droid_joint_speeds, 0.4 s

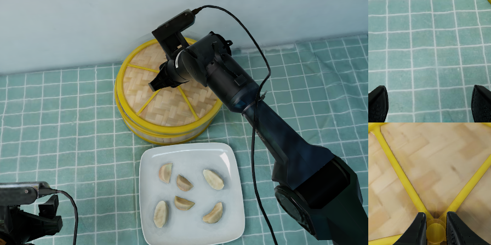R joints 27 136 -132 0 61 0, 515 -16 144, 42 23 -88, 47 -88 0, 15. L joints -1 58 -34 -12 33 12, 264 267 173, 60 -7 -79, -11 -99 0, 64. Camera 149 8 773, 36 -5 -93, -14 -99 0

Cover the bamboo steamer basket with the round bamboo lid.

[0.02, 0.04, 0.03, 0.02, -0.08, -0.01, 1.00, 0.00, 0.00, 0.00, 0.00, 0.00, 0.00, 0.36]
